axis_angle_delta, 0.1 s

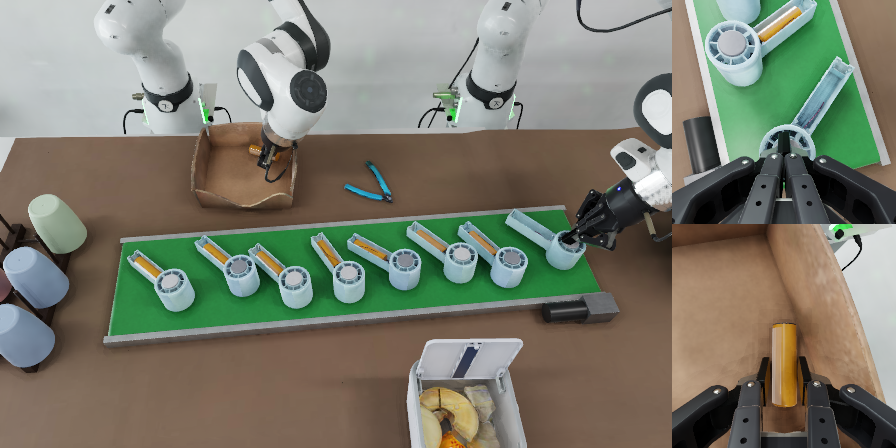R 214 -156 23, -43 -30 -85, -88 36 31, 28. L 521 429 97, -7 -39 -92, -98 19 0, 0. Camera 1055 -47 880, -59 4 -80, 4 100 2

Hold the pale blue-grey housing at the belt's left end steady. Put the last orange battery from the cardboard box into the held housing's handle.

right position: 0.0 0.1 0.2; rotation: -0.59 -0.25 -0.77 0.1; gripper: 0.0
left position: -0.3 0.1 -0.7; rotation: 0.98 -0.04 0.18 1.5; gripper: 0.0
